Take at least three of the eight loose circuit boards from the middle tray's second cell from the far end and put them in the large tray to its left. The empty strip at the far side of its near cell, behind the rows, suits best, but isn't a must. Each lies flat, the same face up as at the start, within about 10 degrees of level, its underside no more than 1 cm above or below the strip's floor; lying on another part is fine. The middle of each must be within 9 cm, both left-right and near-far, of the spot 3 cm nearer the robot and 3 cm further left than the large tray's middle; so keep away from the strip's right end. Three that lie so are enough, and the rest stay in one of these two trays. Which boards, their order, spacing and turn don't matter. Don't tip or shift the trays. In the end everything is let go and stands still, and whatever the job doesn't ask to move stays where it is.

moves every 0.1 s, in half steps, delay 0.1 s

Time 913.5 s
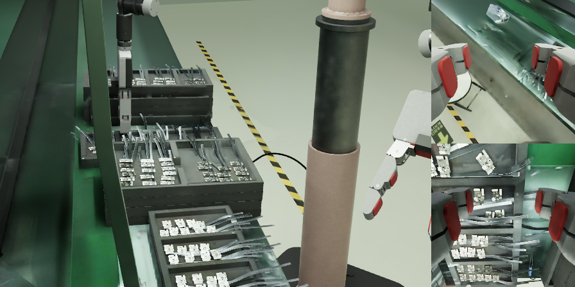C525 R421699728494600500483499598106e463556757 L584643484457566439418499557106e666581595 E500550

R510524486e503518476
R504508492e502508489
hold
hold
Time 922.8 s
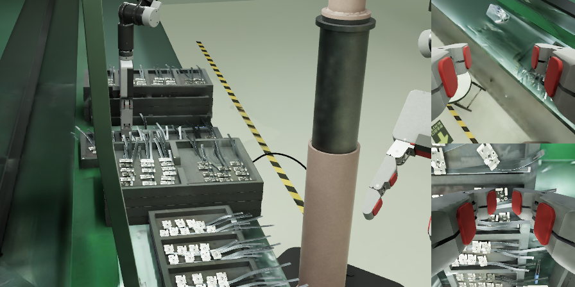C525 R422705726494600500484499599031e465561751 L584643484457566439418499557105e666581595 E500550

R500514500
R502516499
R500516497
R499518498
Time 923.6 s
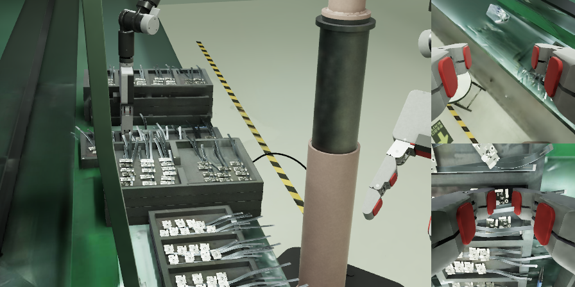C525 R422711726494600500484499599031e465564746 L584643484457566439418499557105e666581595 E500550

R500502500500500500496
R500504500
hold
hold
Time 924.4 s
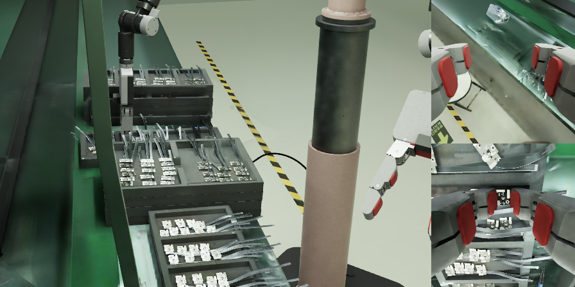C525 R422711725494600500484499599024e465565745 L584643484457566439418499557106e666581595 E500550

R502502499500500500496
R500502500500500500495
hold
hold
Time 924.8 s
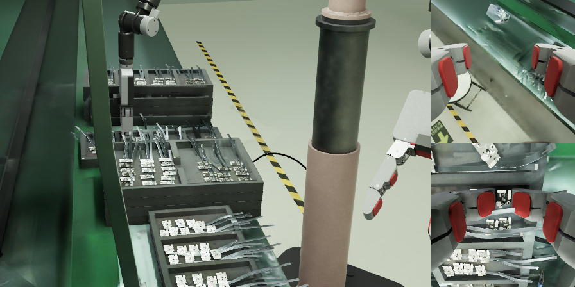C525 R422712726494600500484499599015e465565745 L584643484457566439418499557105e666581595 E500550

hold
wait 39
R502500499
R500498500
R500498500
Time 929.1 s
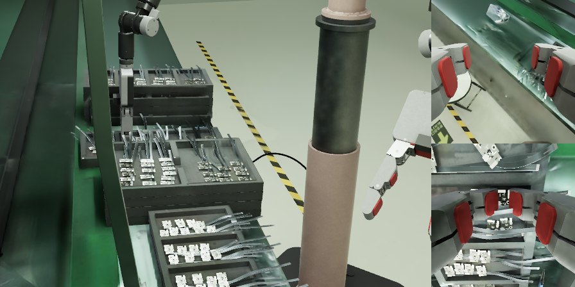C525 R422712725494600500484499599017e465565745 L584643484457566439418499557106e666581595 E500550

R500496500
R500494500
R500494500
R500488500
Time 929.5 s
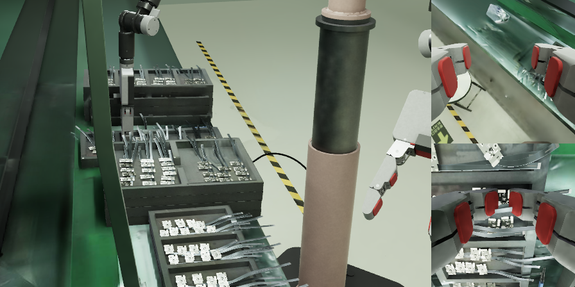C525 R422711725494600499484500599017e465564746 L584643484457566439418499557106e666581595 E500550

R500482500
R498476501
R498472501
R498478501
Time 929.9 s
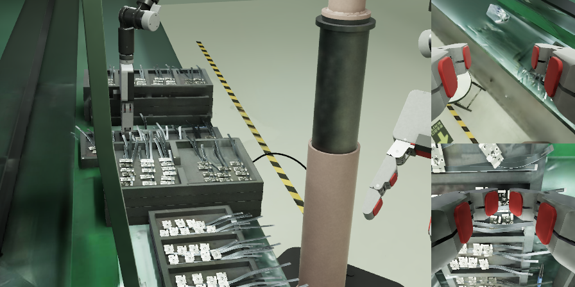C525 R422707725494600499484500599017e465563749 L584643484457566439418499557106e666581595 E500550

R500490503
hold
hold
hold
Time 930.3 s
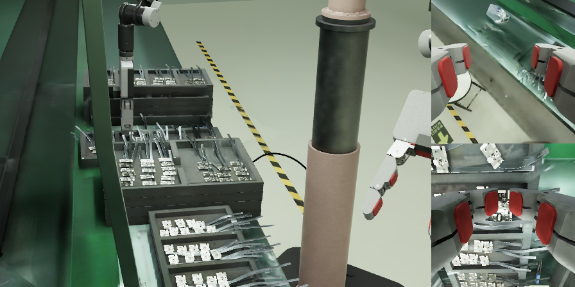C525 R422705725494600499484500599017e465562751 L584643484457566439418499557106e666581595 E500550

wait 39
R507500493500500497500e499502496
R531500474499496496500e505510494
R554498448499492491500e517518493
R572496428498488490500e524528486
R580486415498486490500e533532484
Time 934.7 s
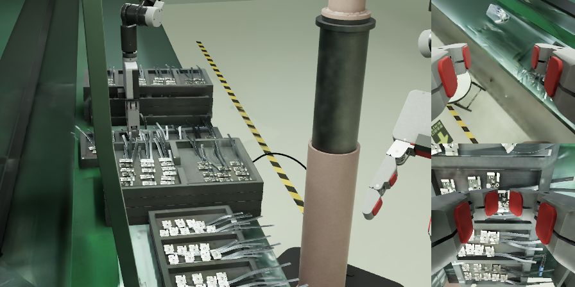C525 R431705719499600500479500598017e467564750 L584643484457566439418499557105e666581595 E500550

R580472408497486492500e540536480
R568460406497488495500e544538476
R555448411497490500500e548538471
R538436418497494502500e550536467
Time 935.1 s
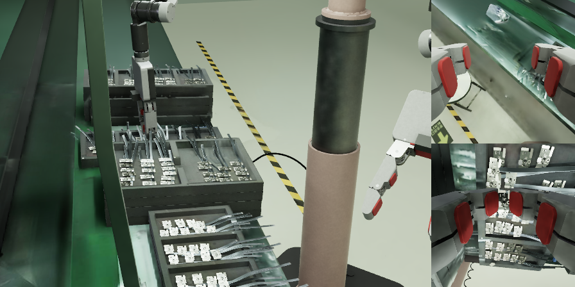C525 R446698701504600499470502595017e476571746 L584643484457566439418499557105e666581595 E500550

R525430434498500504500e551532464
R512426450499506508500e549528466
R506428467499510508500e546524468
R506436481499512506500e541518469
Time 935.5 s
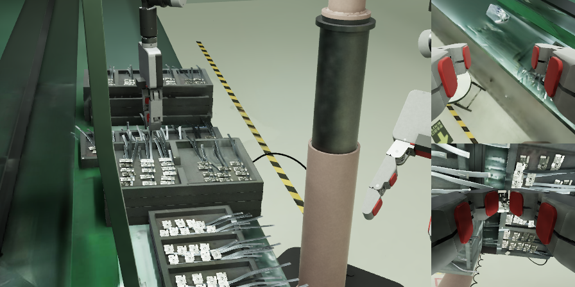C525 R450683689499600499471500596017e486578739 L584643484457566439418499557105e666581595 E500550

R506446491501512504500e534514472
R503460498501510504500e525510480
R502476496500506503500e515506490
R503492498e507502495
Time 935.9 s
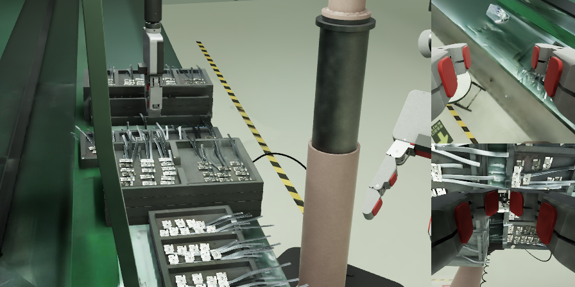C525 R450673688495600500478499598017e492580734 L584643484457566439418499557105e666581595 E500550

hold
hold
hold
hold
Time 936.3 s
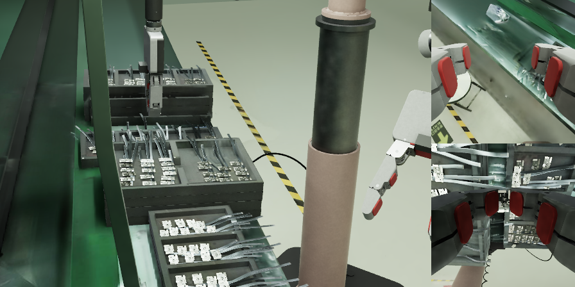C525 R451672688495600500479499598017e493581734 L584643484457566439418499557105e666581595 E500550

hold
hold
hold
hold
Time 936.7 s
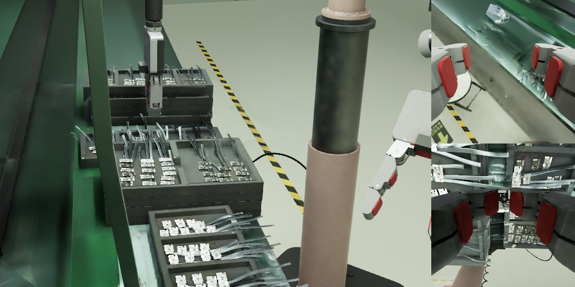C525 R451672688495600500479499598017e493581734 L584643484457566439418499557105e666581595 E500550

hold
hold
hold
hold
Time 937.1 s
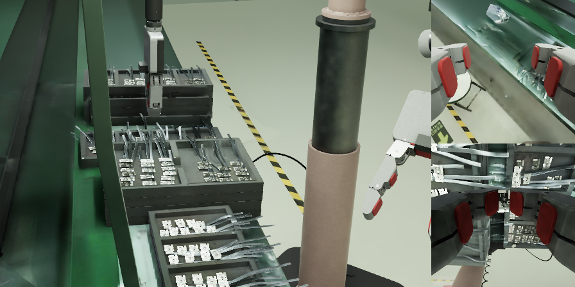C525 R451672688495600500479499598017e493581734 L584643484457566439418499557105e666581595 E500550

hold
hold
hold
hold
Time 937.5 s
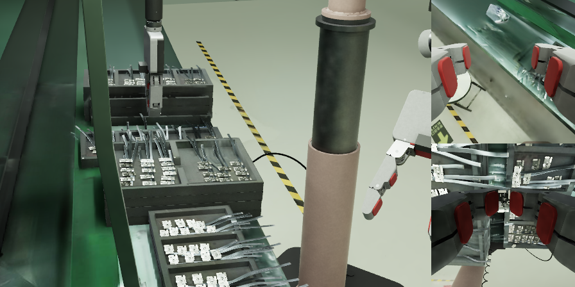C525 R451672688495600500479499598017e493581734 L584643484457566439418499557105e666581595 E500550

hold
hold
hold
hold
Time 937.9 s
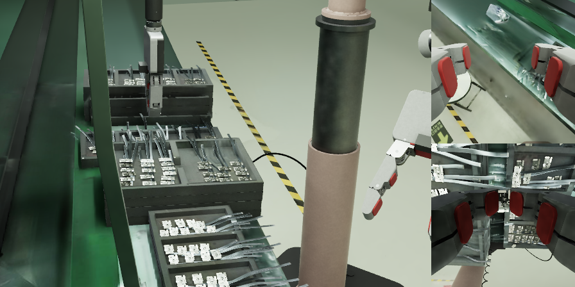C525 R451672688495600500479499598017e493581734 L584643484457566439418499557105e666581595 E500550

hold
hold
hold
hold
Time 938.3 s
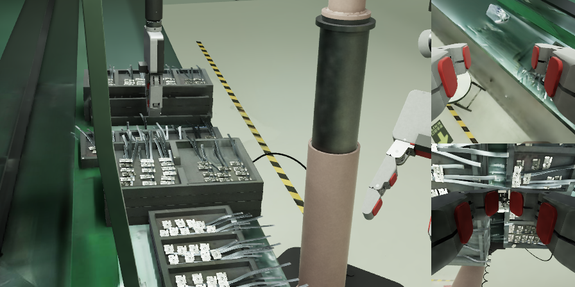C525 R451672688495600500479499598017e493581734 L584643484457566439418499557105e666581595 E500550

hold
hold
hold
hold
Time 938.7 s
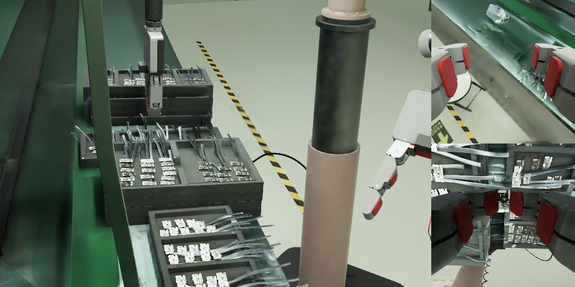C525 R451672688495600500479499598017e493581734 L584643484457566439418499557105e666581595 E500550

hold
hold
hold
hold
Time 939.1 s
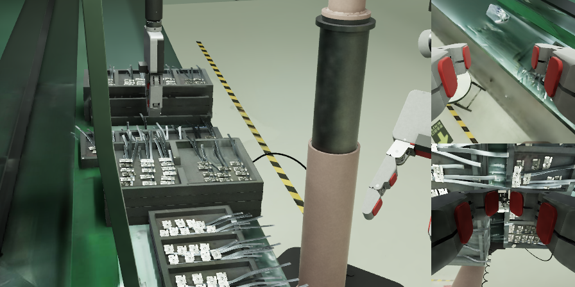C525 R451672688495600500479499598017e493581734 L584643484457566439418499557105e666581595 E500550

hold
hold
hold
hold
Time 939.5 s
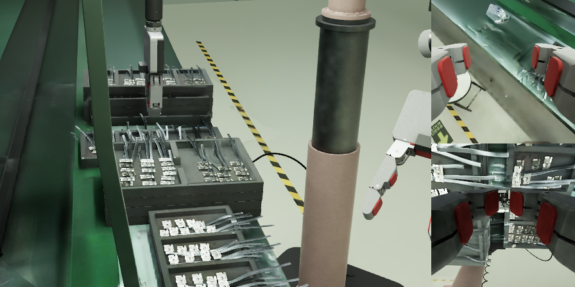C525 R451672688495600500479499598017e493581734 L584643484457566439418499557105e666581595 E500550

hold
hold
hold
hold
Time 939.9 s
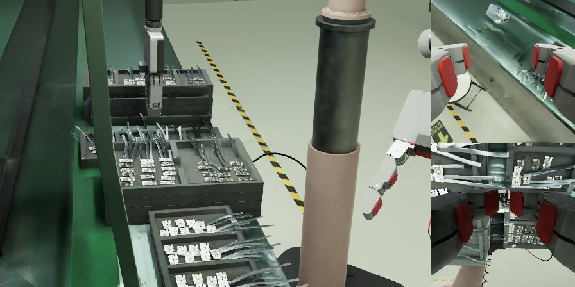C525 R451672688495600500479499598017e493581734 L584643484457566439418499557105e666581595 E500550

hold
hold
hold
hold
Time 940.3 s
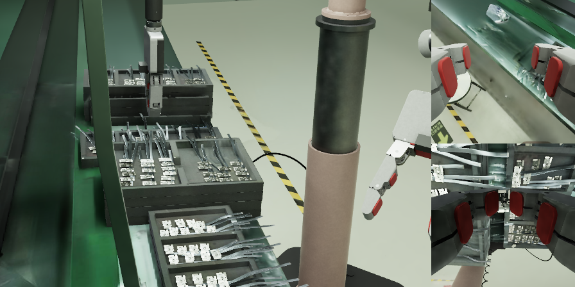C525 R451672688495600500479499598017e493581734 L584643484457566439418499557105e666581595 E500550

hold
R508504490499500498500e498500494
R524516461498502494500e495502479
R549530427498502490500e492502457
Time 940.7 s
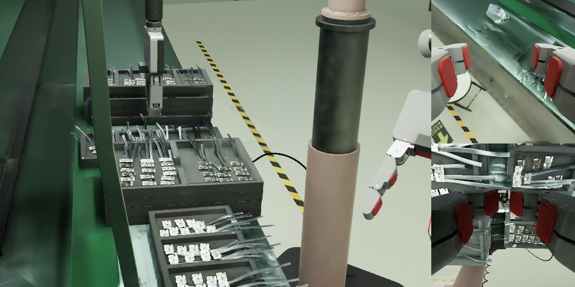C525 R452673686496600500480500598017e493581732 L584643484457566439418499557105e666581595 E500550

R571538396498500490500e492502437
R585538377499500488500e492498423
R591532368500500490500e488492410
R586522371500498497500e491486406
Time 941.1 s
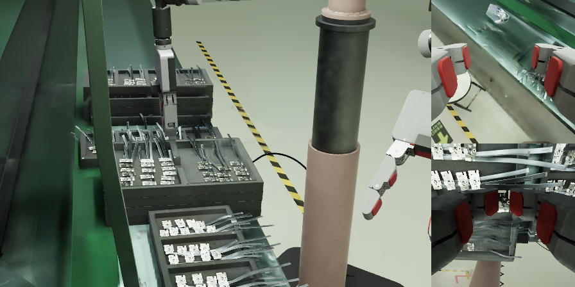C525 R467681664504600499481502598016e491580719 L584643484457566439418499557106e666581595 E500550

R573514381501496502500e495480409
R555508393502496506500e495472409
R535500410501496512500e497470419
R518496429501496512500e500470434
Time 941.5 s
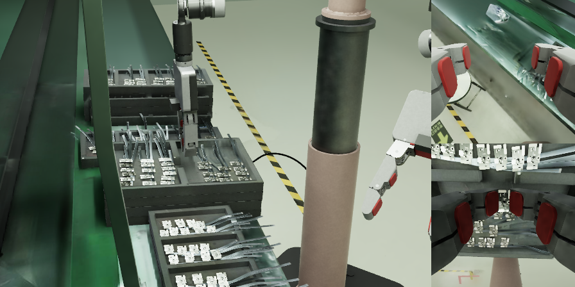C525 R481684640502600500480501598016e490576700 L584643484457566439418499557106e666581595 E500550

R507494447500498510500e501474448
R500494468500500507500e499484471
R499498488e499494488
hold
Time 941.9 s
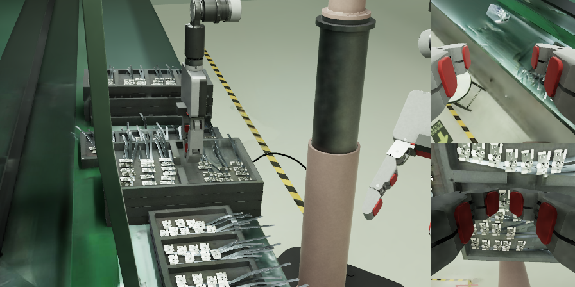C525 R482683630495600500479499598016e489572691 L584643484457566439418499557106e666581595 E500550

hold
hold
hold
hold
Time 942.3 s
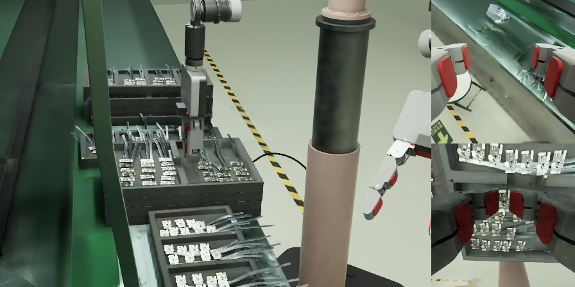C525 R482683630495600500479499598016e489572690 L584643484457566439418499557106e666581595 E500550

hold
hold
hold
hold
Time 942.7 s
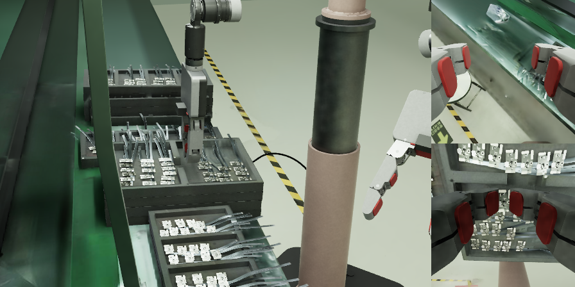C525 R482683630495600500479499598016e489572690 L584643484457566439418499557106e666581595 E500550

hold
hold
hold
hold
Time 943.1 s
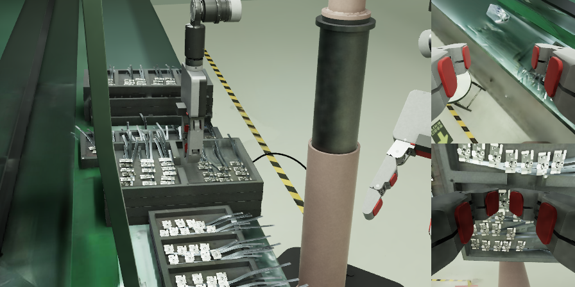C525 R482683630495600500479499598016e489572690 L584643484457566439418499557106e666581595 E500550

hold
hold
hold
hold
